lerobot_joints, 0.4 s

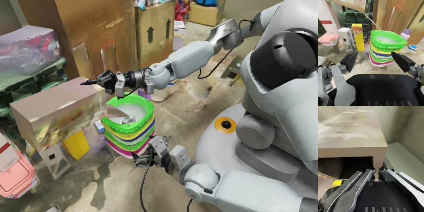R joints -9 91 -55 67 -27 -3 22, 519 379 512, 46 87 18, 12 -25 96, 9. L joints 119 -69 -48 -118 -27 -8 10, 297 339 325, 92 -9 -37, -9 -100 1, 91. Camera -55 651 1053, 42 -51 -74, -77 -64 0
{"right_j1.pos": -8.6, "right_j2.pos": 90.7, "right_j3.pos": -55.0, "right_j4.pos": 67.2, "right_j5.pos": -27.4, "right_j6.pos": -3.0, "right_j7.pos": 22.3, "right_grip.pos": 10, "left_j1.pos": 119.2, "left_j2.pos": -68.8, "left_j3.pos": -48.1, "left_j4.pos": -118.0, "left_j5.pos": -27.0, "left_j6.pos": -8.0, "left_j7.pos": 9.8, "left_grip.pos": 99}

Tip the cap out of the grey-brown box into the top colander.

{"right_j1.pos": 11.2, "right_j2.pos": 81.3, "right_j3.pos": -55.1, "right_j4.pos": 93.0, "right_j5.pos": -23.5, "right_j6.pos": -18.0, "right_j7.pos": -14.6, "right_grip.pos": 0, "left_j1.pos": 119.2, "left_j2.pos": -68.8, "left_j3.pos": -48.1, "left_j4.pos": -118.0, "left_j5.pos": -27.0, "left_j6.pos": -8.0, "left_j7.pos": 9.8, "left_grip.pos": 100}
